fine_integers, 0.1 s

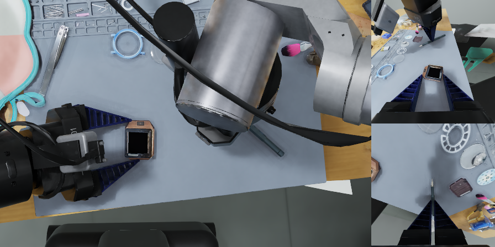R 309 -161 20, -15 -17 -97, 76 -65 0, 8. L 273 -4 12, 17 -86 -49, -98 -19 0, 56. Camera 299 -6 707, 0 -11 -99, 0 -99 11
30884,-16080,1969,27490,12758,-3180,770,27327,-440,1194,17493,-14369,10275,5579

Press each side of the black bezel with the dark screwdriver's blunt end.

30869,-16193,1669,27469,12723,-3230,294,27344,-441,1204,17488,-14374,10282,5266
